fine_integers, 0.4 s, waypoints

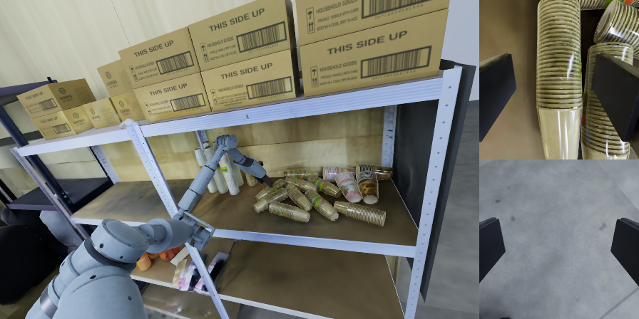R 563 -421 -287, 57 -2 -82, 0 -100 3, 88. L 660 708 81, 48 -12 -87, -7 -99 10, 61. Base. Head 54 32. Camera 145 33 613, 47 78 -41, 77 -59 -24
56260,-42064,-28652,29714,117,9349,8799,66033,70767,8079,29282,-682,7612,6087,0,0,0,9510,5590

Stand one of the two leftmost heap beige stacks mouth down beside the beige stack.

56242,-42078,-28664,29715,127,9371,8762,69611,70174,3265,29305,-605,7682,6082,0,0,1,9486,5594
